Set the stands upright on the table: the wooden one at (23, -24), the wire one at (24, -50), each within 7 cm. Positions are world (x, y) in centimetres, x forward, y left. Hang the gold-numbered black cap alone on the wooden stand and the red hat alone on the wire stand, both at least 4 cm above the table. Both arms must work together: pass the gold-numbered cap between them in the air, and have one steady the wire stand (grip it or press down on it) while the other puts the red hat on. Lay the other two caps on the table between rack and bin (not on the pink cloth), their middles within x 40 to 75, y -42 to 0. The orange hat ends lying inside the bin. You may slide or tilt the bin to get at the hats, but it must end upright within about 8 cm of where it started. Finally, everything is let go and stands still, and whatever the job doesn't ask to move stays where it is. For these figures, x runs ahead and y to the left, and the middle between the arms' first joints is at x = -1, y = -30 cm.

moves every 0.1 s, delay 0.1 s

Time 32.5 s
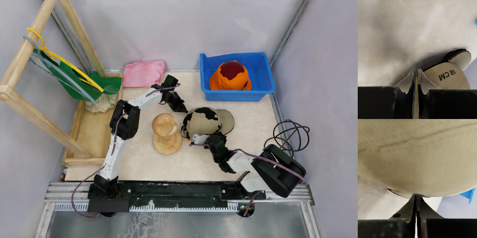C560 R547735363496549587521415549000 L506739402549585519572448545000

R491493508 L512502489
R493494506 L509502491
R492494506 L505503492
R491493506 L504502493
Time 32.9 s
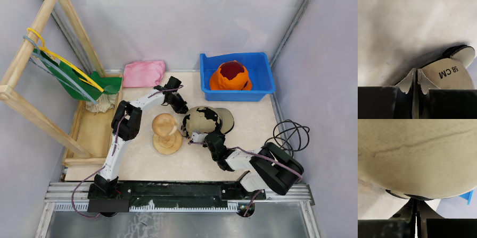C560 R546734365496549587520415549000 L509739399550585518573448545000

R488492507 L506502491
R486492507 L507499490
R486493506501498503500 L507498490
R486493505501498504500 L507497490
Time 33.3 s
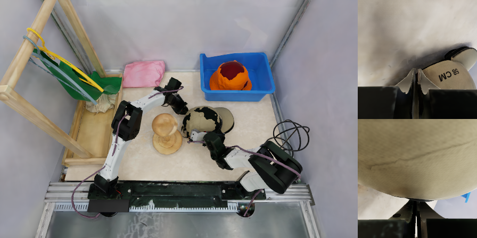C560 R546733366500549587519415549000 L509741399549585518572449546000

R486493504501497505500 L507495490
R486493504502497505500 L507495491
R486494504502497505500 L506494491
R486494504502497505500 L506494491
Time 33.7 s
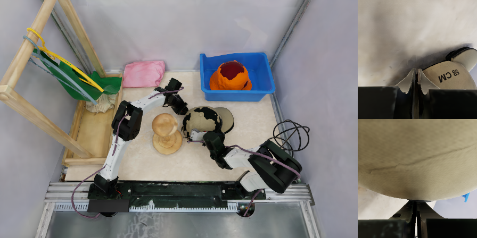C560 R546733366501550587519415549000 L509742399548585519572449547000

R486494504501497505500 L506493491
R486494504501497505500 L506491493
R487495504501496505500 L506491494
R488495504502496505500 L507492494500503497500
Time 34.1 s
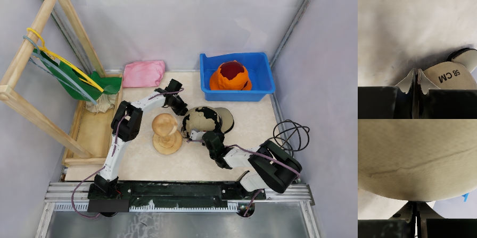C560 R546733366501550587519415548000 L509742398547586521573449546000

R489496503501496505500 L508493493499503497500
R490496503501497504500 L508493493499503497500
R490496503501497504500 L508492494499503497500
R490496503501497504500 L508493494499503497500
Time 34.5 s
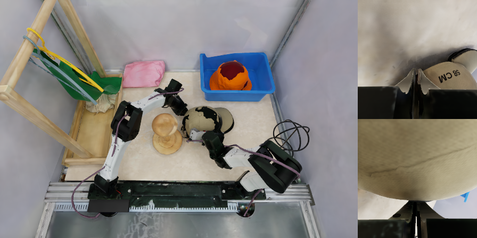C560 R546733366501550587519415548000 L509742398546586521573450546000

R490496503501497504500 L508492494499503497500
R490496503501497504500 L508493494499503497500
R490496503501497504500 L508493494499503497500
R490496503501496504500 L508492495499503497500
R490496503501496504500 L508492495499503497500
R490496503501496503500 L507493495499503497500
R490496503501496503500 L508492495500503497500
R489491505501496504500 L509492494500503497500
R487486506501496504500 L510492493500503497500
R485478508501496504500 L510492493500503497500
R484470509502496504500 L509491493499503497500
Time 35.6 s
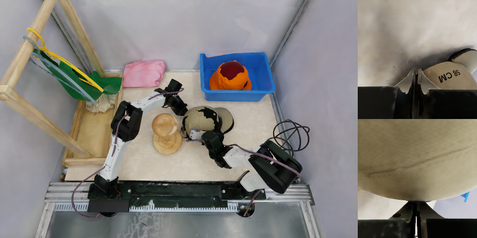C560 R545732366501550586519415549000 L508742398546586521573450546000

R482466510502496504500 L509491493499503496500
R482466510502496504500 L510491492499503496500
R482470509501496503500 L511490492499504495500
R484477506499496501500 L512488492499504495500
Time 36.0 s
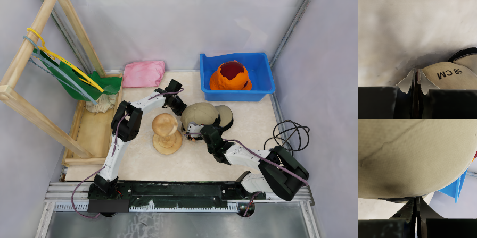C560 R542722370500547588522414546000 L508743398544587522574451547000

R484480505498496500500 L512486494499504494500
R481475508499496501500 L512487494499504494500
R478471511501496503500 L512487494499504494500
R475471513501496504500 L513486494499504494500
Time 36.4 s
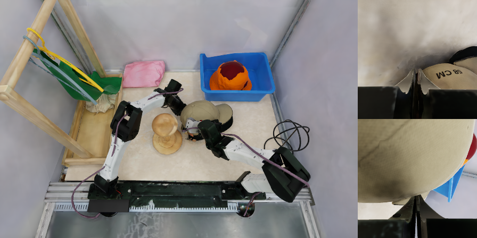C560 R541716372502549587520414548000 L507743398544587522573451547000

R478481508501495504500 L515486493500504494500
R482495502499494503500 L517486493500505494500
R487511496496494501500 L516485497501505493500
R490517494495494500500 L513484500501505493500
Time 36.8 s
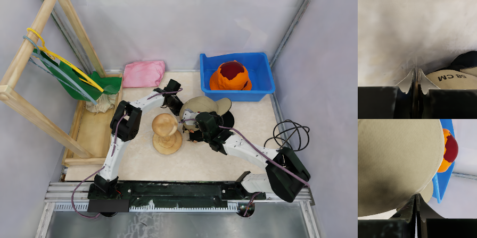C560 R537706377501544590524413543000 L506743398543588521574453549000

R491517493495494500500 L509483506501505493500
R492518493495494500500 L505483511502505493500
R494518492495494500500 L501482516502505493500
R496518491495494499500 L498482522503504493500
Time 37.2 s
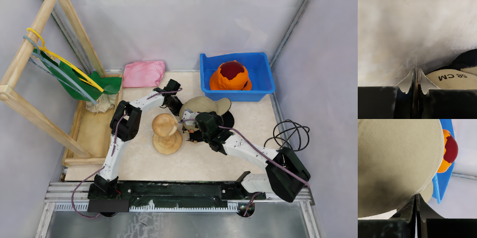C560 R537706377501544590524413542000 L505743397543588518574454549000

R501517488494494499500 L499484524504503493500
R506517484493494498500 L499489522503502494500
R511517481493495497500 L499497516502502496500
R516520480492496495500 L498501513501501497500
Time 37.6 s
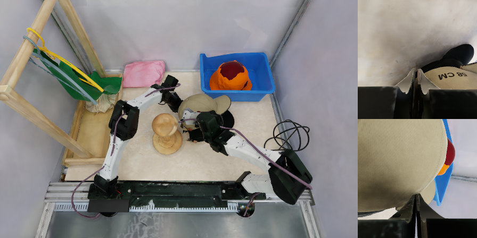C560 R536703376497541591527413541000 L505738400548586519573450546000

R519524481491498493500 L496505513
R522527482491500491500 L494507514
R525528483491502490500 L493508515
R527528483491503489500 L492509516503498502500
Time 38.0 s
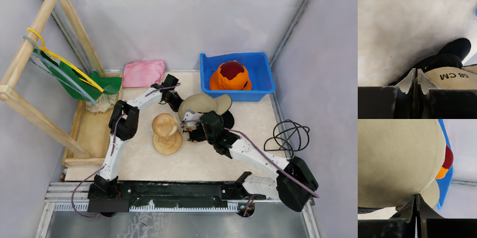C560 R535700374490541591528414542000 L506736399551584517572447545000

R529526484491504489500 L491510516502498502500
R530525485492505489500 L490514513501498503500
R531525487493506488500 L489515511501498503500
R533526488493508487500 L488515508500497504500
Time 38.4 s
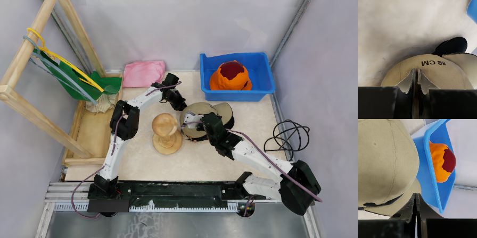C560 R534700372484542589528415545000 L508735401553583517572445543000

R534527490493509486500 L488511507501497504500
R534527490493509486500 L489507507501497503500
R534526491494509486500 L491505506501497503500
R534526491494509487500 L493505503500498502500
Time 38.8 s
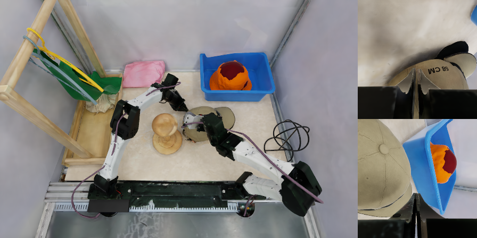C560 R534701371483543589527415546000 L506737402552584518572446543000

R532523491495509487500 L497504500
R526513495497509490500 L499503497
R518504497499507493500 L500503497
R511499500501505496500 L500503496
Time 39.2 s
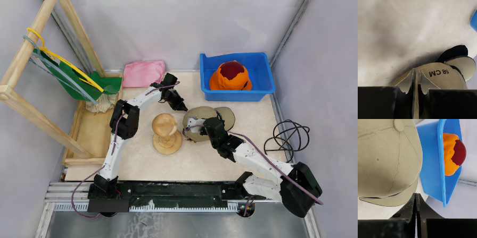C560 R539707369490549587522416550000 L505738404550584520572447544000

R507498500501503498500 L500502497
R503497501 L501501498
L501499498
L502499499
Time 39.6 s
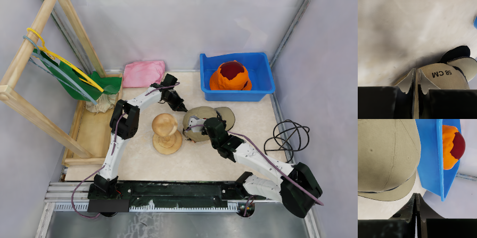C560 R542707369496549587521415548000 L505739403550585519573447544000

R498500501 L501499499
R498500500 L501499499
R498500500 L501499499
R498500500 L501499499
R498500500
R498500501 L501499499
R498500500 L501499499
R498500500
R510503499500497501523 L496484503
R522506497500495501523 L491470507
R532508495501493502520 L488458509
R527510495502488502509 L489445507
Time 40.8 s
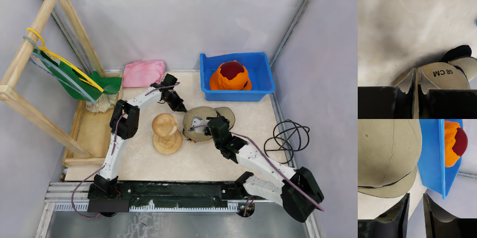C560 R548708368496549587521415549022 L504737403549585518573448545000

R516512497502482502507 L490441501503500499500
R507515498502479502506 L492444492
R503514498502476501510 L498439482503500498500
R500512498503475501510 L503433478506500497500
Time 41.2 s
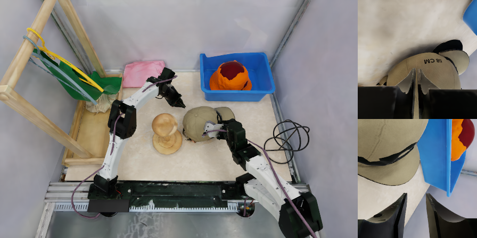C560 R559713366489549587520416550031 L502729403549586517573449546000

R499509497504474501507 L506432475507499496500
R498510498504473502513 L507438468506498497500
R498511499504472503513 L507447466504497497500
R497512500504472503510 L504455467503496498500
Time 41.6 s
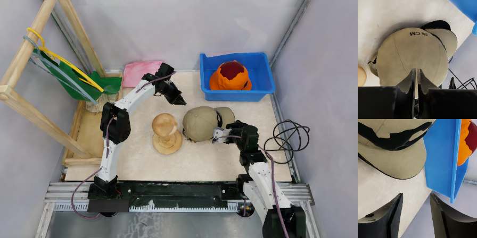C560 R566718365477548585514415552046 L503712396552583521571444543000

R494513500507472504511 L502457468504496497500
R491517500508472504511 L501455469506495496500
R490515500511473504508 L500455469506495496500
R488504501512478503500 L500453469507495495500
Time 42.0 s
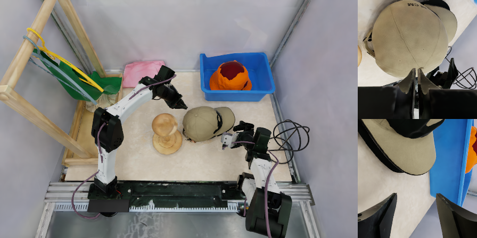C560 R571725365462547580509416553061 L504704385553582522570444544000

R485493502512483501500 L500454469508495494500
R484486502511487500500 L498460468507495494500
R486488502507490501500 L496462466506495494500
R488494500504492502500 L496462467506495493500
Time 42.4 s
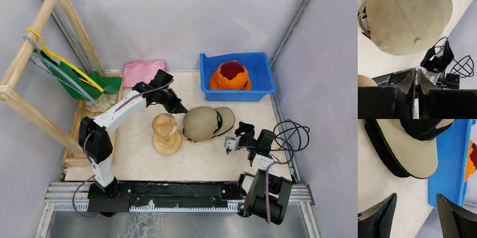C560 R571727365453541578504413548062 L504694373555579526567439543000

R490497499502494502500 L496465469506495493500
R492498499501496502500 L497472479506496494500
R495500499500497502500 L497476483505496494500
R496502499 L497481487505496495500
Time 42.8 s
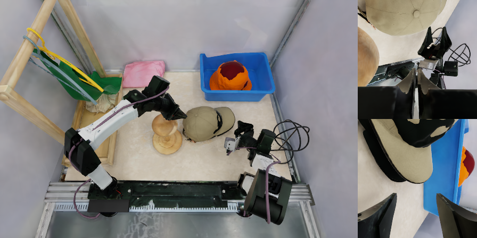C560 R569725365449538577502411546062 L502687362559575529563434542000

R498502499 L497484486504496496500
L498482487504497496500
L498480490505497495500
L498483494505497496500
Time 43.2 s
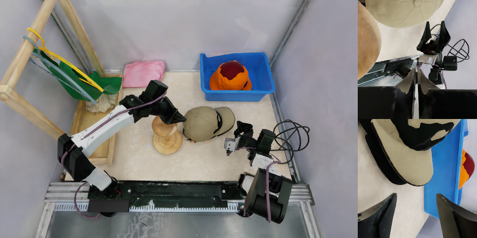C560 R568725365447538576502411546062 L502685357560574531561433542000

L498485494504497496500
L499485494504498496500
L498486494504498496500
L498486495504498497500
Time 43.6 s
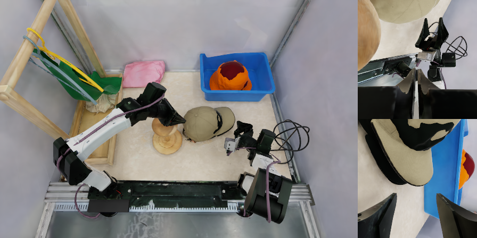C560 R568725365447538576502411546062 L501683355561572532559431542000

L499486497504498497500
L500488500504498497500
L500490501503498498500
L500490502503498498500
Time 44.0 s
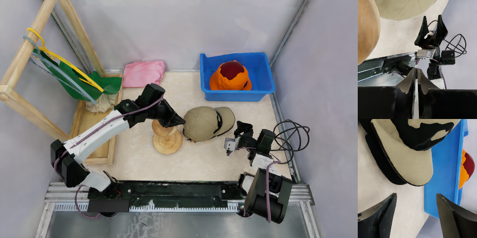C560 R568725365447538576502411546062 L501682353562571532558430541000

L500490502503498498500
L500490502503498498500
L500490502503498498500
L500491501503498498500
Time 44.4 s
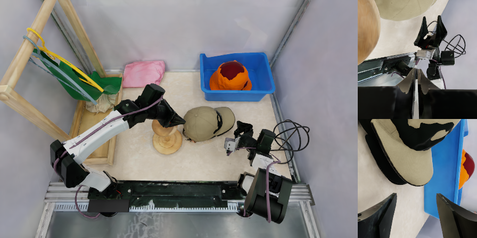C560 R568725365447538576502411546062 L501682353562571533558430542000

L500494501
L500498501
hold
L500502501
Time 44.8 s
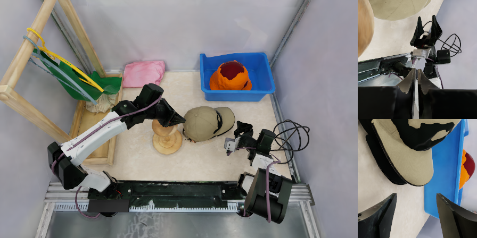C560 R568725365447538576502411546062 L501679353563569536556427540000

L500503500
L500503500
L500503500
L500503500
L500503500
L500503500
L500502500
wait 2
R492502507
R485504514
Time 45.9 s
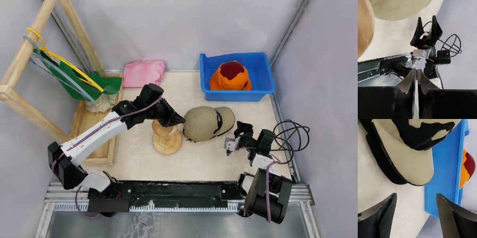C560 R568725365448538576502411546062 L501679353563569536556427540000

R481505520500499500500
R484506523
R490503525502503500500
R492499529504504500500
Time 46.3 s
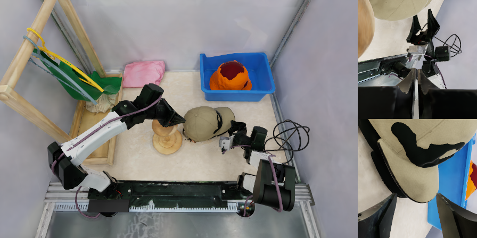C560 R561730369445542572500413550062 L501679353563569536556427540000

R494486527510504501494
R496474525515503503494
R496464522519502504489
R494463518520501505493
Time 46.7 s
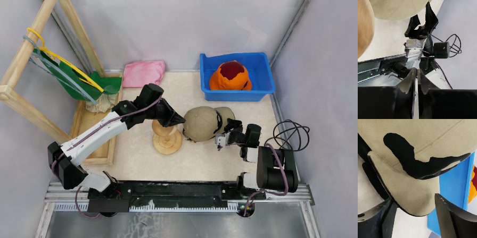C560 R559730374446539574500412547056 L501679353563569536556427540000

R490466514519500506486
R489466511519500506491
R488463510520500507484
R489460510521500507490
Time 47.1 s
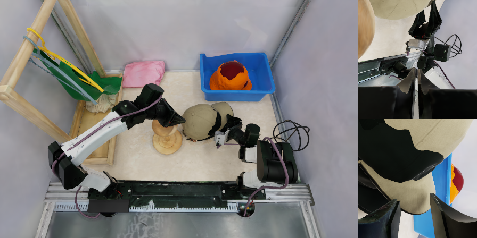C560 R556724378444527579504406534040 L501680353563569536556428541000

R488461511520500506483
R489461512519500505489
R489463512518500505482
R491464512517500505489
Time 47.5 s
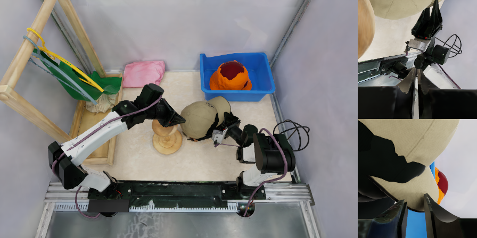C560 R553718381443514581507403522021 L501680353563569536556428541000

R494469511513501504480
R496470510511501503487
R497469509508501503492
R495467507507500503500
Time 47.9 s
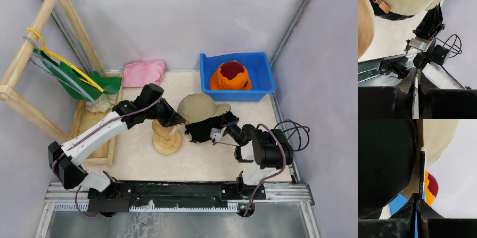C560 R551714383443507582509401515001 L501680353563569536556428541000

R492454509506500503500
R491444512505501503500
R490440514503501503500
R492443515500502502500
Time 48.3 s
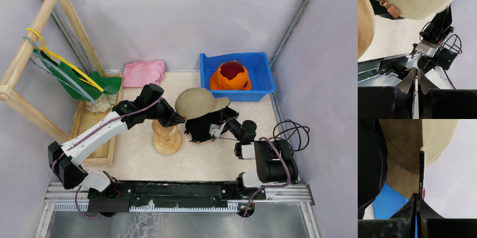C560 R548701385441501581509401508000 L501680353563569536556428541000

R496470512495502502500
R499492508493503502500
R501505504494502502500
R501504503496502502500
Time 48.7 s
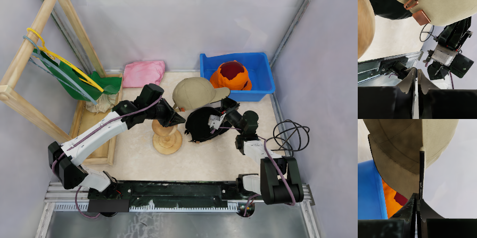C560 R546690388441501581509401508000 L501680353563569536556428541000

R501496502
R501493502502502502500
R500491502503501502500
R500490502503501502500
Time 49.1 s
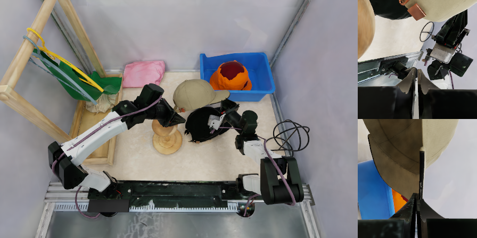C560 R547692388442505582509401512000 L501680353563569536556428541000

R500490502503500502500
R500490502503500501500
R499491501503500501500
R499493501
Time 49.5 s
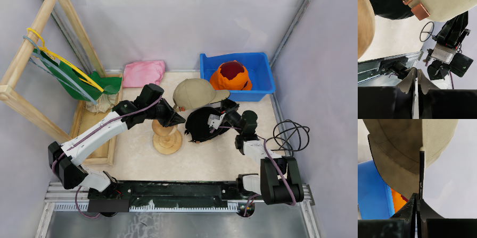C560 R547691388443503582511401512000 L501680353563569536556428541000

R499496500
hold
hold
hold
